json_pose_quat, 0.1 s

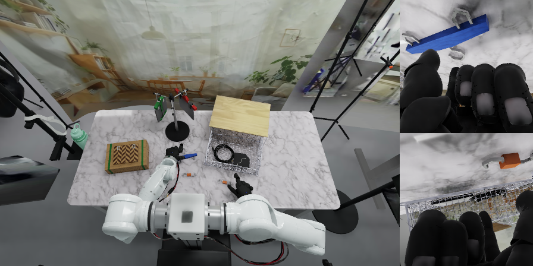R 272 -226 68, 58 66 -47, -80 55 -23, 47, tips -9 -116 196, 12 -163 198, 11 -119 113, 15 -111 103, 21 -115 96. L 456 86 54, 18 -49 -86, 94 35 0, 29, tips -29 137 200, -22 165 201, -11 118 119, -7 115 105, 2 117 92. Camera -141 -50 1289, 52 2 -85, 2 -100 -1
{"right": {"position": [0.272, -0.226, 0.068], "rotation": [0.493, -0.452, 0.729, 0.148], "gripper": 0.047, "thumb": [-0.009, -0.116, 0.196], "index": [0.012, -0.163, 0.198], "middle": [0.011, -0.119, 0.113], "ring": [0.015, -0.111, 0.103], "little": [0.021, -0.115, 0.096]}, "left": {"position": [0.456, 0.086, 0.054], "rotation": [0.219, 0.551, 0.790, -0.154], "gripper": 0.029, "thumb": [-0.029, 0.137, 0.200], "index": [-0.022, 0.165, 0.201], "middle": [-0.011, 0.118, 0.119], "ring": [-0.007, 0.115, 0.105], "little": [0.002, 0.117, 0.092]}}

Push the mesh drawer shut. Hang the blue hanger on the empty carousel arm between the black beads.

{"right": {"gripper": 0.049, "thumb": [-0.009, -0.117, 0.196], "index": [0.013, -0.163, 0.198]}, "left": {"position": [0.454, 0.091, 0.049], "rotation": [0.220, 0.538, 0.798, -0.160], "gripper": 0.032, "thumb": [-0.029, 0.138, 0.200]}}
